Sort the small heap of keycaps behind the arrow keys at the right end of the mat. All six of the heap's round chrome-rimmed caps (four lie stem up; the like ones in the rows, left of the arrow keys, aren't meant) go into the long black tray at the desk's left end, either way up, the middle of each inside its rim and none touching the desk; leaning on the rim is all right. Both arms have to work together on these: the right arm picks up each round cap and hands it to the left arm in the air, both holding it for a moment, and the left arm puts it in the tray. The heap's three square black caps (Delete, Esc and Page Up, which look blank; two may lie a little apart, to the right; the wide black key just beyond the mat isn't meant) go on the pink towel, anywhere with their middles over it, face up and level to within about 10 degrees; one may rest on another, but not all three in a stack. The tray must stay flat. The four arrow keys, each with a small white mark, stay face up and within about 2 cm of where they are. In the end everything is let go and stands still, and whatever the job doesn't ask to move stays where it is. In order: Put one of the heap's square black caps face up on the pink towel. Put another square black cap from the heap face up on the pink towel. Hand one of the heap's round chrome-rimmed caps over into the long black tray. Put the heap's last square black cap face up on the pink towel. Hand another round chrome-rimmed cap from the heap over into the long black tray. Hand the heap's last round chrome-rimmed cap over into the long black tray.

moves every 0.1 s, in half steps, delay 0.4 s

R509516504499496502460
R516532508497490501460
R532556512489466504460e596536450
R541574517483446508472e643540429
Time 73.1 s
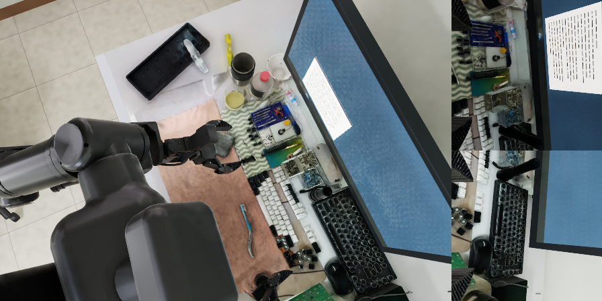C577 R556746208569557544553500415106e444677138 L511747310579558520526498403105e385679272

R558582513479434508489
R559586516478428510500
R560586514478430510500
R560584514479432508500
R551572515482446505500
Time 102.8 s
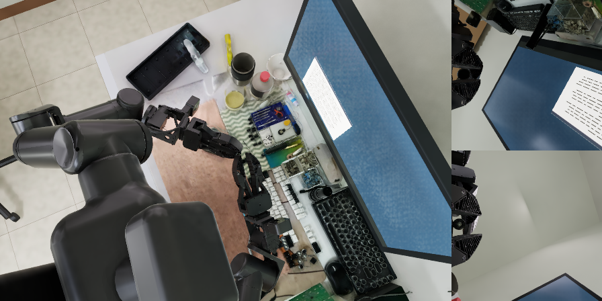C577 R511722297476469592587535535025e503708166 L510728300594503465519412544014e391686296

R564570413458522496500 L419546619542484548490
R563570417456522495500 L422544616544484549490
R562572418453524496500 L422544616544482549490
R562570418455524497500 L423542614542482548490
R562570418455522497500 L426542613544482549490
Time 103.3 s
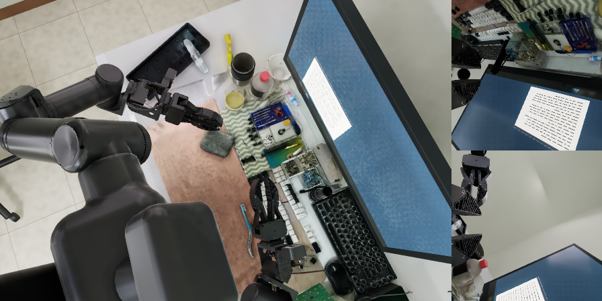C577 R525731282485486598590539520025e508702149 L496740323592529475536412530014e386677302

R564572419453522496500 L430540613544482547490
R566570420454524494500e504468467 L432540609543484546490
R564572419456524495500e499478478 L435540611542484548490
R564572419455524497500 L439542608541482545490
R568572419455524497500 L442544606541484545490
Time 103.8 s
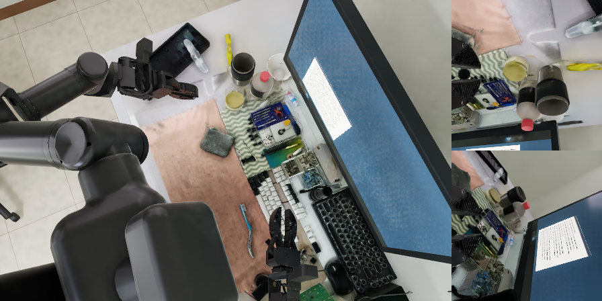C577 R544752259509530595591535480025e512689130 L472755356566574512574433505014e380669298

R570568424456524495500 L441550605540484547490
R573570423454524494500 L442552606541482545490
R565566431464520497500 L448562599533486537490
R562562436473514496500 L451572592526490530490
R547556447483508499500 L465572566515494516490
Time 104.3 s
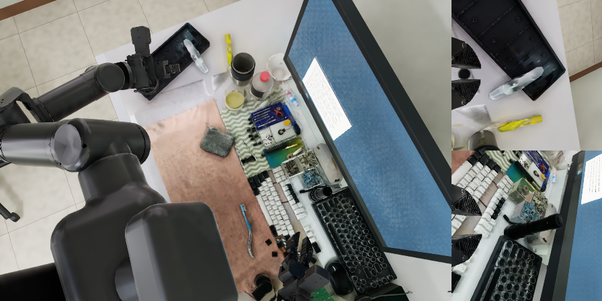C577 R560769241528562574585520451025e514684126 L454766382528584547595469499014e383675298

R536546459492504498500e493516515 L483572536505496504490
R517534477e490514511 L494550517
R503528488 L503532508
R495516496 L507514503
R497508497 L506504501
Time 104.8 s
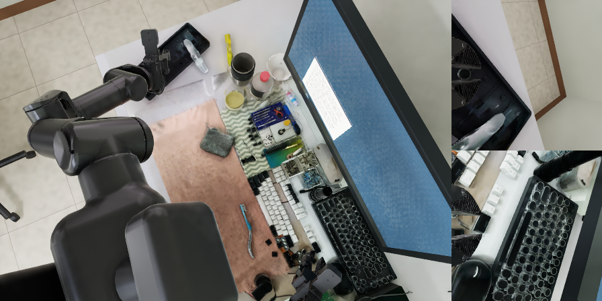C577 R576786224540578548577500436025e517687131 L438784407496571570600500506014e398689306

R499502497 L505498503
R500502496 L504498502
R501502498 L504498502
R499502497 L504498502
L504498502
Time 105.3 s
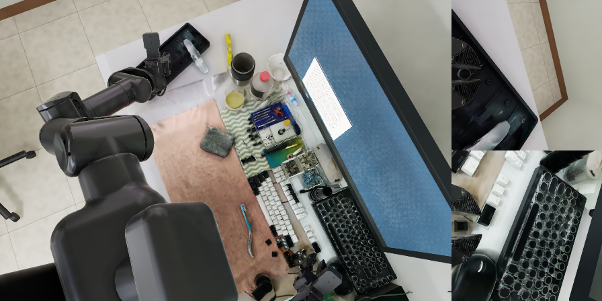C577 R577790222541579547576500435025e516689133 L438790408495571570600500507014e403693307

L504498502
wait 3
R501508498 L499504502
R502514496499498502500 L499510502
R501512498 L496512500
R504508502500498500500 L496514500
R501512503 L497516501
R501512503 L498516499
R501512503 L496516498
R501512503 L496516498
R501510503 L496512498
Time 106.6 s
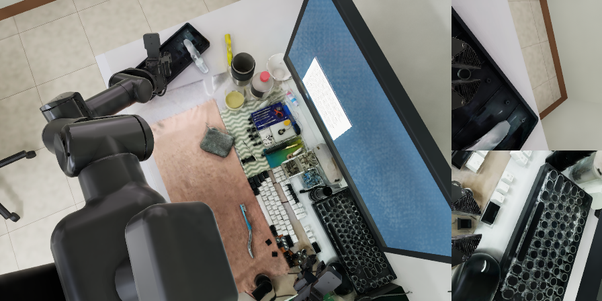C577 R578793221539579547577500436025e516690134 L438792409496571571600499506014e405694307

R501506503 L498508499
R502500505 L498508499
L498508499
L496510498
L496508498
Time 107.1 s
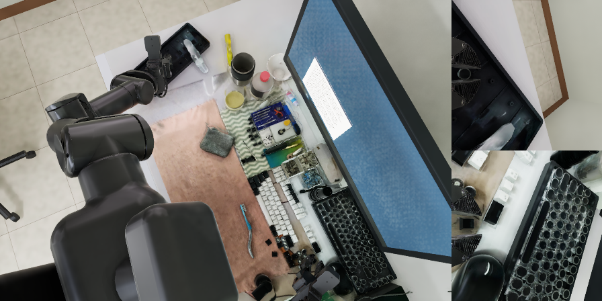C577 R577796220539579547577500436025e516691135 L438795409496571571600499507014e407695308

L497508497
L498508499
L498510499
L500500500
L500500500500500500490
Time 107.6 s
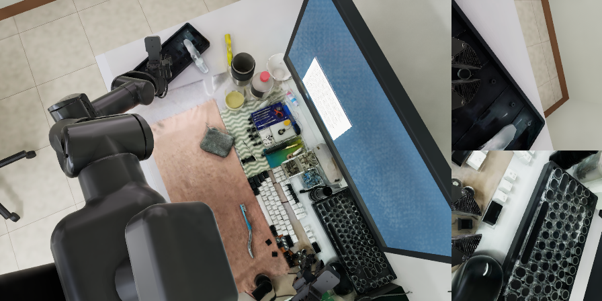C577 R578796221539579547577500436025e516691135 L438796409496571571600499507014e408696308

hold
hold
R500500500500500500475 L496502498500500500514
R500500500500500500475 L498502499500500500512
R500500500500500500483 L496502498499500502510
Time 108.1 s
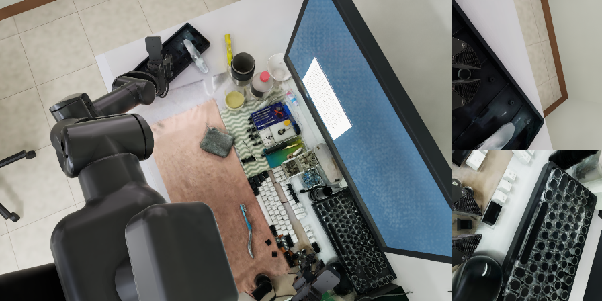C577 R578796221539579547577500436025e516691135 L439796410496570571600499506014e409696308

R500500500500500500484
R500500500500500500484
R500500500500500500484
hold
R500492500 L500480500
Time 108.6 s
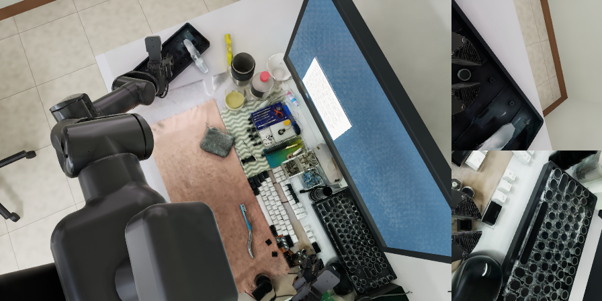C577 R578796221539579547577500436016e516691135 L439796410496570571600499506024e408696308

R500486500 L500460500
R501480498 L517426482497502492500
R500482496 L531406457492504488500
R496472498 L549406428481510474500
R494460499 L562418409470514460500
R476448504500502500490 L564426400464518455500
R458446509500506500490 L566430400461518451500
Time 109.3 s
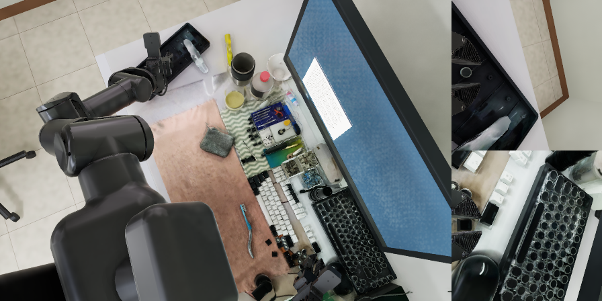C577 R578794222539579547577500436016e516690134 L440790407497572570600498507025e403693307

R434456518502506501490 L564434400461518451500
R420466520502508501490 L563438401461518451500
R409480520502508501490 L564440400461518451500
R406490523501508503490 L567442399461516451500
R403500524501510503490e440524505 L565446398460516453500
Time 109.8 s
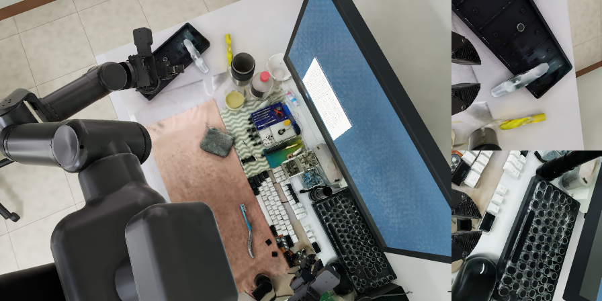C577 R572783223541579545575499433016e515686129 L458769380537584541592460500025e385677299

R404504526502510501490e436526510 L567446397458518452500
R404518522501510503490 L569448393458518452500
R410528522501508503490 L573448395458516452500
R424540518501508503490 L576446392457516449500
R437550513501508503490 L579446391457518449500
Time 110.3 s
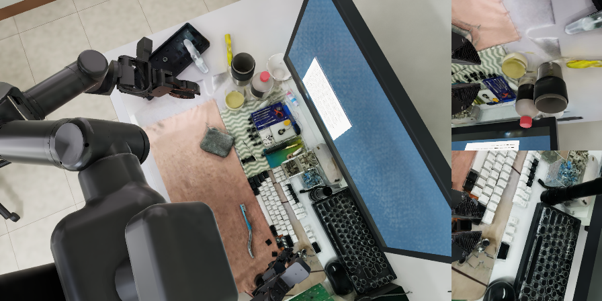C577 R552779228546578542568499427016e505689128 L477753352576565503565424509025e382672300

R460552506 L576448392463516456500
R475550502 L575448396468514463500
R489538499 L562456414480508477500
R496528500 L549464432490502489500
R502518501 L532474455498500495500
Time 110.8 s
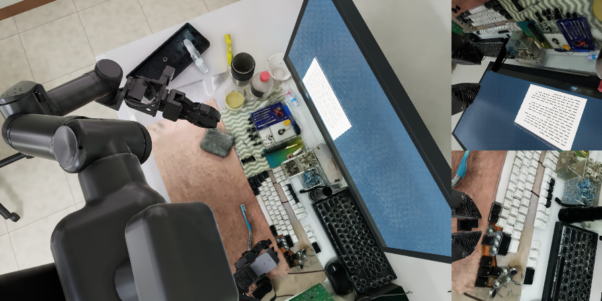C577 R535787232549578539563500422016e493695133 L496739324594521472530411534025e388679305

R502512501 L518484471
R501506503 L509492491
L503496497
hold
hold
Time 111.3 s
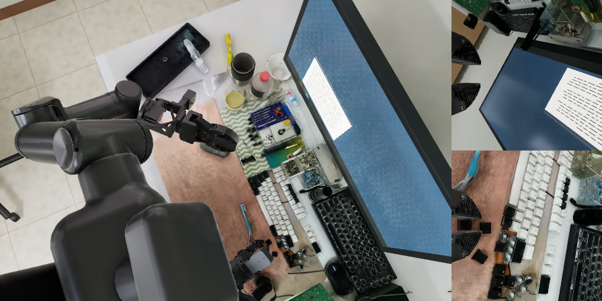C577 R533795232548579538563500422016e490697137 L507731306594504465520412544025e392685301

hold
R500498500500500500514
R500498500500500500509
R500498500500500500507
hold
R501482498
R501466498
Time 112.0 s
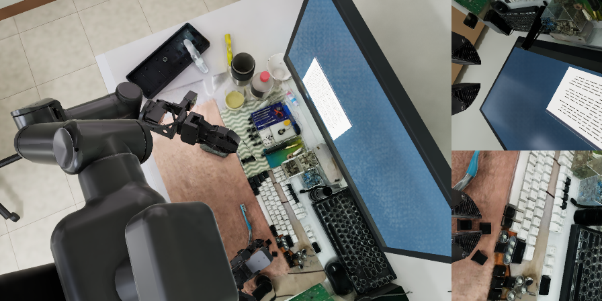C577 R533796233548579538563500422017e490698137 L508730305594504465519412543025e392685300

R526438497500492500500
R549418494500482500500
R603428492502474496500
R633450493502468496500
R645492486500470496500
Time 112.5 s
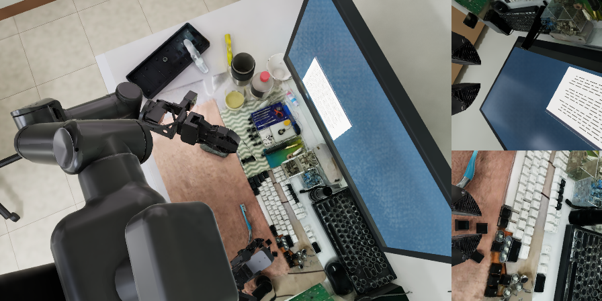C577 R533791233547579539563500423024e493696135 L509730305594504466519412543025e392685300

R636522486500472496500e565494517
R598546484497480497500e537510526
R571550489497490497500
R532542497
R517526497
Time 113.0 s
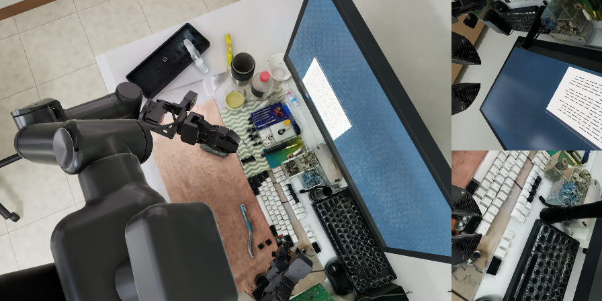C577 R557781231535579551581502442024e510688129 L509730305594504466519412543025e392685300

R504512500
R502504501
hold
hold
R501506503
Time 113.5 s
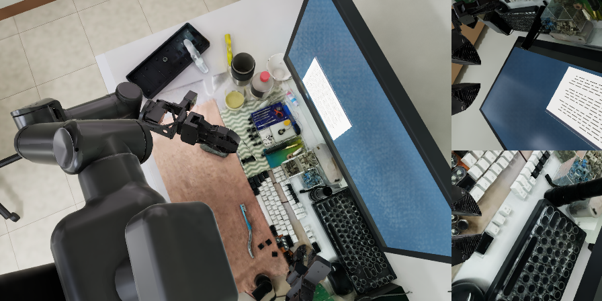C577 R569790229532579552585500448024e515691134 L509730305594504466519412543025e392685300

R500512504
R499510502
R499510502
R502512501
R499512502
R500512500
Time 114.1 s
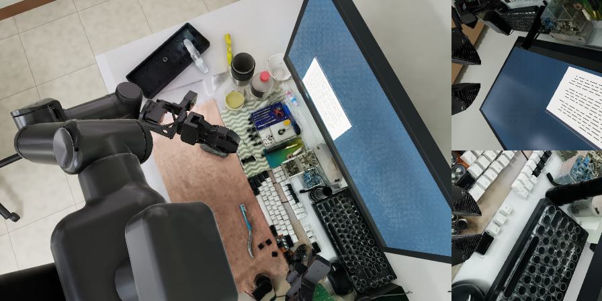C577 R569792229532579552585500448024e515692135 L509730305594504466519412543025e392685300

R501512503
R500510500
R499506502
R500504500
hold
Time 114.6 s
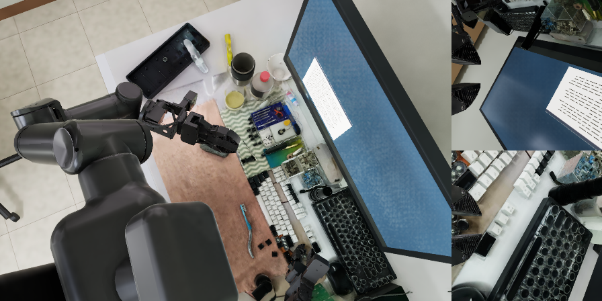C577 R569795230532579552585500448024e515693137 L509730305594504466519412543025e392685300

hold
hold
hold
R500500500500500500476
R500500500500500500476
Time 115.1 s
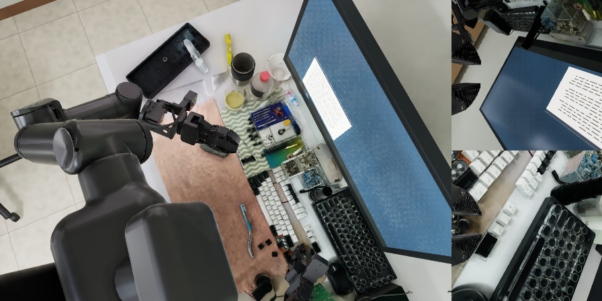C577 R569796230532579552585500448024e515693137 L509730305594504466519412543025e392685300

R500500500500500500483
R500500500500500500485
R500500500500500500485
R500500500500500500485
R501492503
R502486505
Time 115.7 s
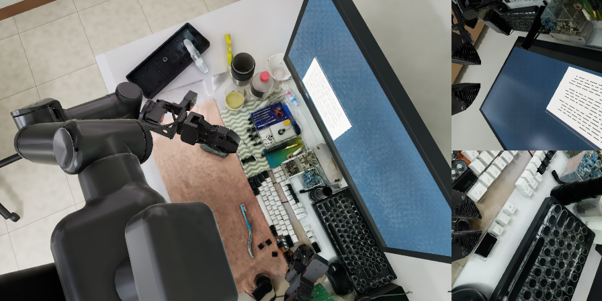C577 R569796230532579552585500448015e515693137 L509730305594504466519412543025e392685300

R503468503
R503456499
R479432526510496502490
R453414549518490504490
R435406569535482505490
R425406578549478507490
R419416575550476510490
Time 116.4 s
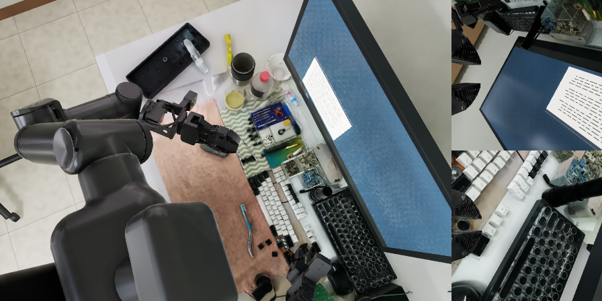C577 R569789232532578554586501448015e515691135 L509730305594504466519412543025e392685300

R418418577550476510490
R422420578552478511490e463530518
R421422580552476511490e458542534
R426422580552478511490
R429420582552478511490
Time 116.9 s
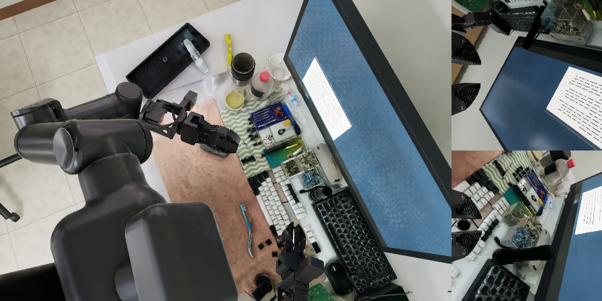C577 R552764252515553584593522469015e512688130 L509730305594504466519412543025e392685300

R426420585552478511490
R429420586553478509490
R429426586549480509490
R433430588544482509490
R445446576528488506490
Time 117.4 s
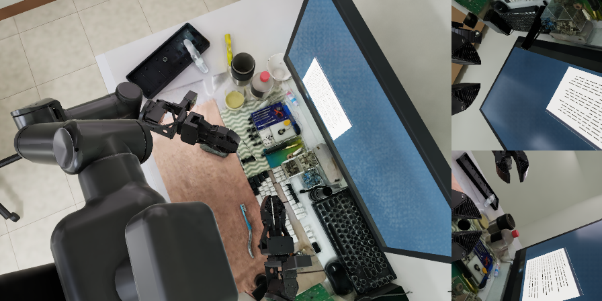C577 R533744271493512599593537502015e505697139 L509730305594504466519412543025e392685300

R457462564512494503490
R473484540
R483498527
R494506513
R500502504
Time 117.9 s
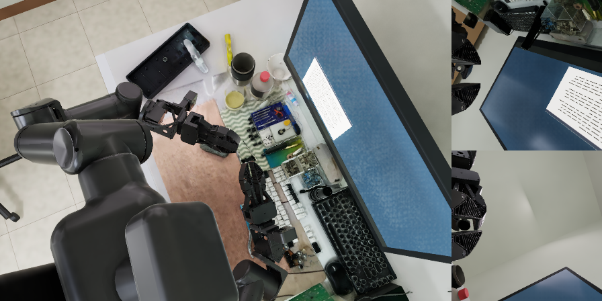C577 R515725292476471593587536533015e499708163 L509730305594504466519412543025e392685300

hold
hold
hold
hold
L505496489
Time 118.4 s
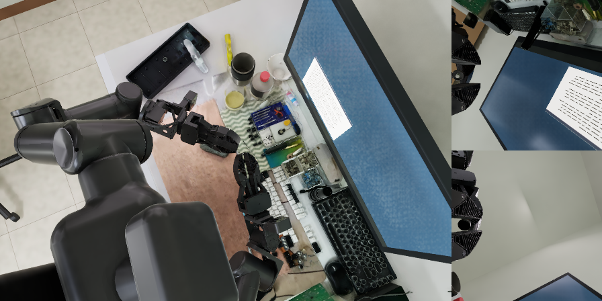C577 R511724298475470592587536535015e498709168 L509730305594504466519412543025e392685299

L509492480
L513490473
L513490473
L510492478
L506496487
L503498495
L500500496
hold
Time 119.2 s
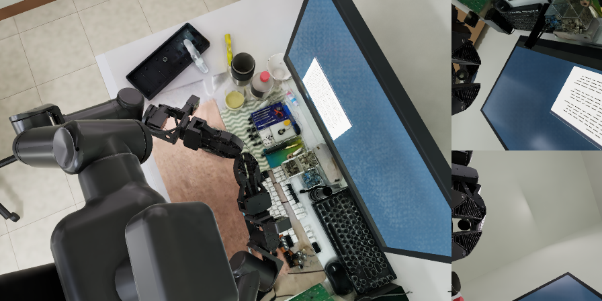C577 R511724298476470592587536535015e498709168 L511728300594504466519412543025e391686296

hold
hold
L501500498500500500475
L501500498500500500475
L500500500500500500483
L498502499500500500486
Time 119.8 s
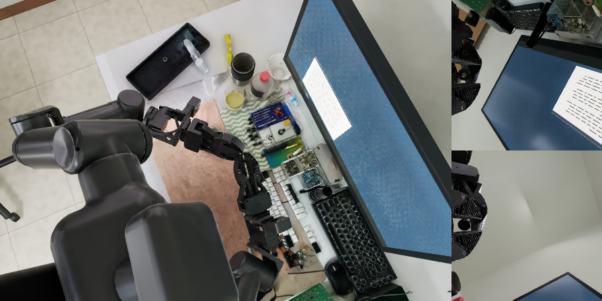C577 R511724298476470592587536535015e498709168 L512728299594504466519412543025e391686295

L498502499500500500486
L500502500500500500486
L500500500
L498500499
L498500499
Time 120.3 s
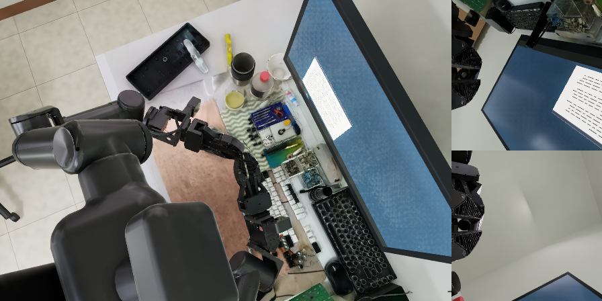C577 R511724298476470592587536535015e498709168 L512728299594504466519412543014e391686295

L500500500
R500498500500500500514
R500498500500500500509
R500498500500500500507
hold
R506498487 L492506516
R512494475e522492472 L483514532
R529510452496506500500e520488452 L463528566506498507490
R538528436489510499500 L447540590513496515490
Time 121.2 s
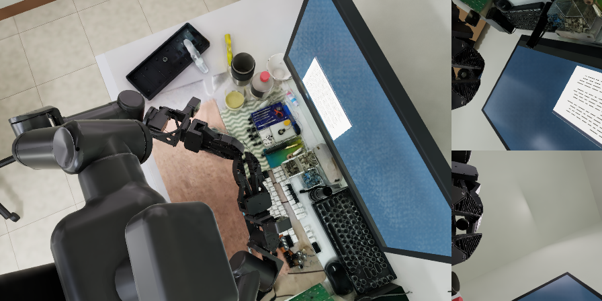C577 R511723298476470592587536535023e498709167 L511728299594503466519412543014e391685296

R550550424475524506500 L434548610526488530490
R557564419462536511500 L426552618537484544490
R552570416457540513500 L422548616542482548490
R550566420456542515500 L425544615544482549490
R548566421454544514500e460458429 L424546612544482549490
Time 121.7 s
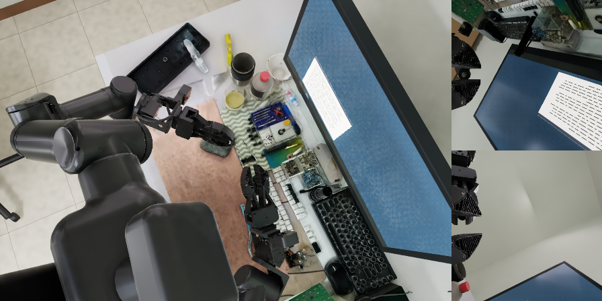C577 R517725290480473594588537530023e501707159 L505733310594510467523411540014e391683302

R547566422457544513500e461464447 L429542610544482549490
R549566423457544513500 L430542609544482549490
R550568424454544514500 L433540608542484548490
R551564427457544513500 L434542609542484548490
R552564429457542513500 L439542608543482546490
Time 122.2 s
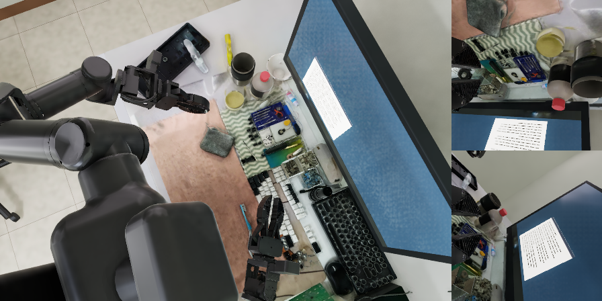C577 R535743270519512597585548478023e495697136 L485748340582557493558419514014e381670299

R554566430457542513500 L443544604541482545490
R558562432457544511500e475532544 L444546602541484545490
R561564434457546511500e476542562 L443550604543484546490
R562566432457546513500 L443556599542482548490
R560564437465536510500 L451564592532486537490
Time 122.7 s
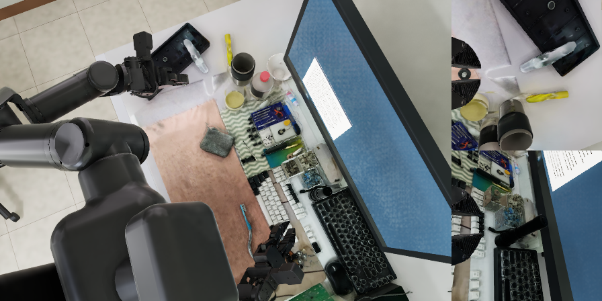C577 R551764247553556564556534424023e490694133 L462763372540584536590457500014e382673297

R558560445475528506500 L458570586523490526490
R542554451485518504500 L467572562513494515490
R531546466492508503500 L488572532505498504490
R515534483 L496550514
R506522496 L502532505
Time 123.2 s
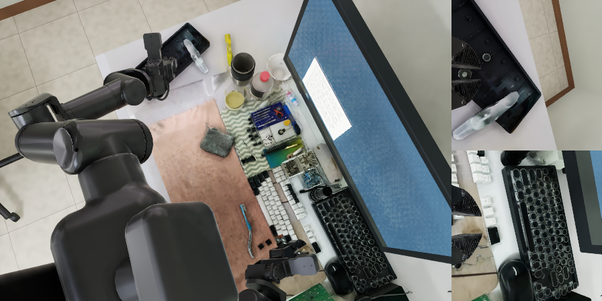C577 R565781229561577517521505402023e488703146 L445777398500574568600496505014e393686301

R499510502 L505514503
R499504502 L504504502
L504500502
L504498502
L504498502
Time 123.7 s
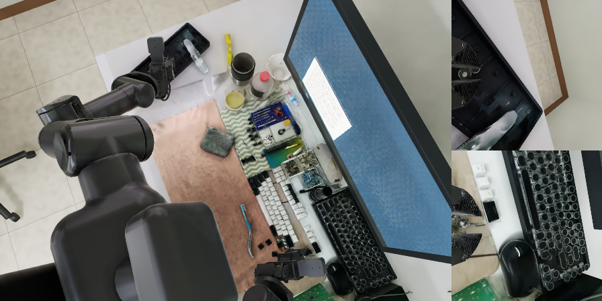C577 R571790223561579509515500401023e490705151 L442790404495571571600500506014e403693305

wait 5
R499506502 L502506501
R497512501 L504512500
R498512499 L501514498
R498512499 L499514497
R500512500 L498514499
R498512499 L498516499
R500512500 L498516499
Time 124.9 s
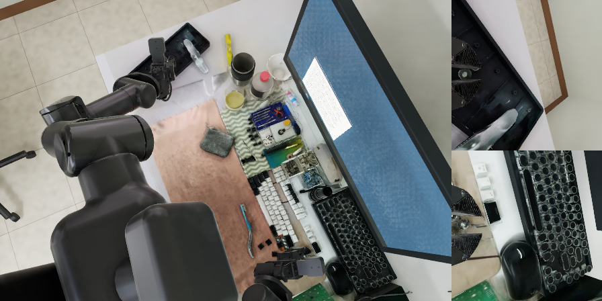C577 R571792223561579509515500401023e490705151 L443791404496570571600499506014e404694305

R500514500 L496516498
R500508500 L496512498
R500506500 L496510498
R500504500 L498508499
L499506497
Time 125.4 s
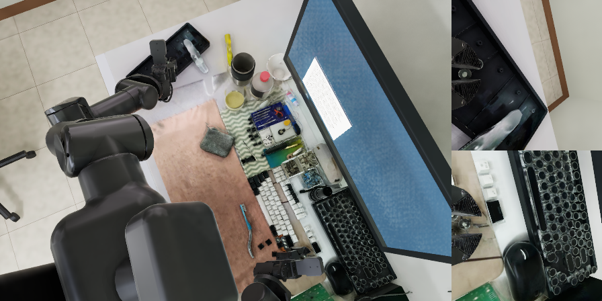C577 R570794223561579509515500401023e490705152 L443794404496570571600499506014e406695305

hold
hold
hold
hold
hold
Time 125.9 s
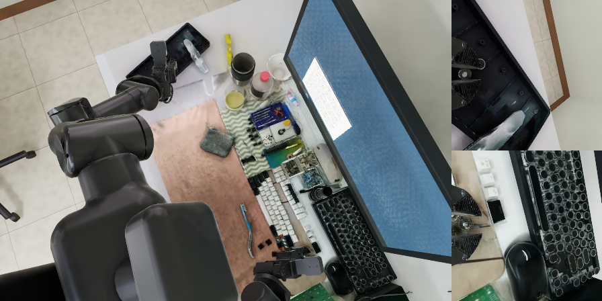C577 R571796223561579509515500401023e490706153 L443796404496571571600499506014e407696305

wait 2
R500500500500500500477 L498500499499500502514
R500500500500500500477 L498500499499500502512
R500500500500500500484 L500500500500500500510
R500500500500500500486
R500500500500500500486
R500500500500500500486
hold
R500494500 L502480501
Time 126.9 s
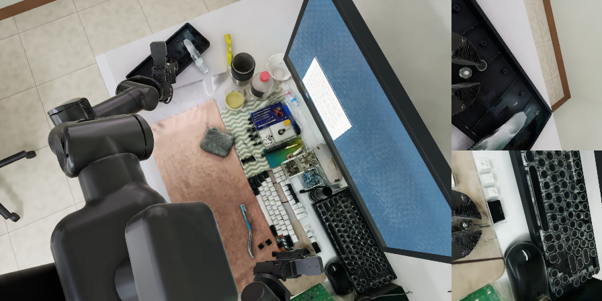C577 R571796223561579509515500401015e490706153 L443796404495571570600500506025e407696305

R500486500 L502462501
R498472499 L512432484495502496500
R499462497 L522412462492504490500
R483438523508492497490 L544408434481510474500
R463420547515486496490 L554420412469514462500
R440416567530470492490 L556428403463516456500
R430416580543456487490 L557434401460518453500
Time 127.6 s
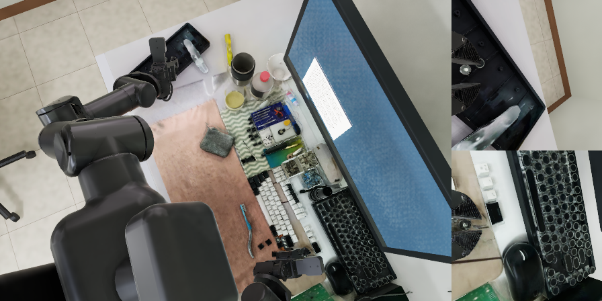C577 R570793224561579509515500401015e490705152 L444789402496572569600499506025e402693304

R424422575548450487490 L560438400459518450500
R422426578548450487490 L557440401459516450500
R425428576546450486490 L559442402458516452500
R424430575547450489490 L559444402460518453500
R429432573547450489490e501502503 L561446401460518453500
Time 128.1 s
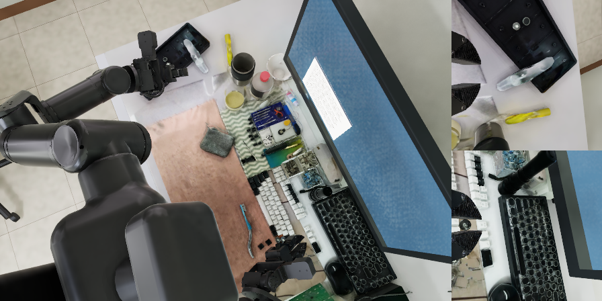C577 R559772240560567544540523411015e487699139 L462768377536584541592460499025e385678298

R433432577546452486490e502518525 L560450400458516452500
R442430579549454485490 L563452397456516451500
R440428582549452485490 L567452394456518451500
R442432583548452487490 L571450394456518451500
R443428586549452485490 L573448395456518451500
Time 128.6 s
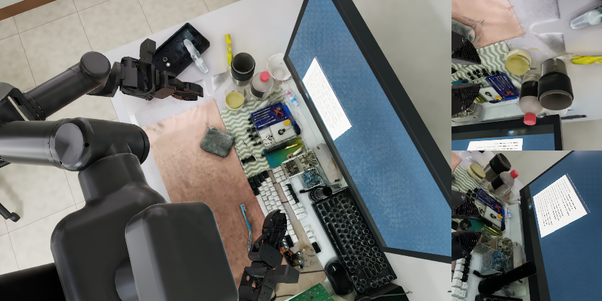C577 R539751261533529590577547457015e489695134 L480752350576565502565424509025e382672300

R445434587543460487490 L569450398465514457500
R447436586538466489490 L568452399470512464500
R455452574522478495490 L556460416481508478500
R466468564508490497490 L544468434492504490500
R475488539 L529476456
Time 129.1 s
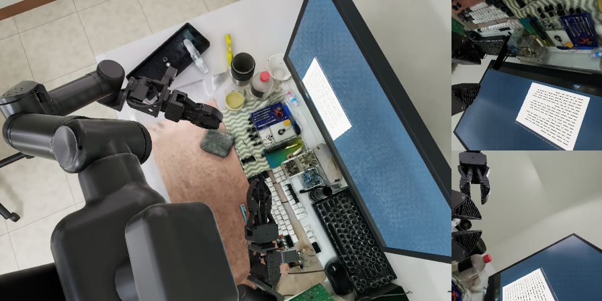C577 R521732282490483598589543517015e494705151 L497738323594520472530411534025e389679305

R486498526 L516486470
R497506512 L506494487
R502500505 L501498494
hold
hold
